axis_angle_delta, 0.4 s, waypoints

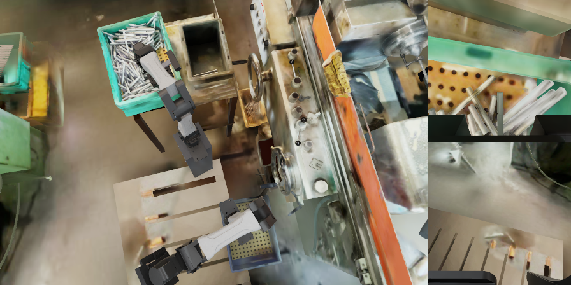R -332 -214 206, -73 -1 -68, 0 100 -1, 74. L -23 488 107, 24 0 -97, -4 -100 -1, 24. Camera -75 -144 1292, 12 22 -97, 88 -48 0

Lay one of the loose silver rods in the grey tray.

right position: 0.0 0.0 0.0
left position: 0.0 -0.1 0.0; rotation: 0.00 0.41 0.91 0.7; gripper: 0.0
